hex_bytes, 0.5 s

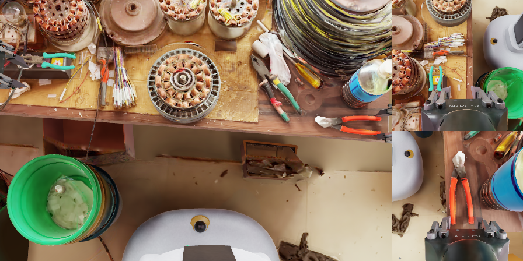R 454 1152 230, -24 96 11, 13 -8 99, 48. L -377 987 309, 31 95 -1, -4 1 -100, 44. Camera 1583, 0 98 19, 100 0 0

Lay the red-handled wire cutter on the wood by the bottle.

7EF80C8208077FF7F8F5080A8117F68008008008EE
